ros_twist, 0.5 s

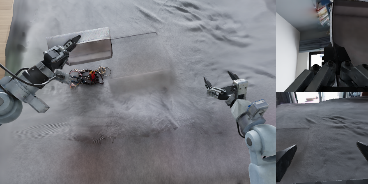R 542 -340 156, 93 24 -27, 25 -97 0, 101. L 570 154 333, 70 -69 18, 28 4 -96, 3. Camera 150 -2 850, 41 -4 -91, -2 -100 4

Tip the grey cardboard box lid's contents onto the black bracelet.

right_twist: {linear: {x: 0.000, y: 0.000, z: 0.000}, angular: {x: 0.00, y: 0.00, z: 0.00}}
right_gripper: {position: 0.101}
left_twist: {linear: {x: 0.172, y: -0.085, z: 0.031}, angular: {x: -0.25, y: 1.04, z: 0.03}}
left_gripper: {position: 0.000}
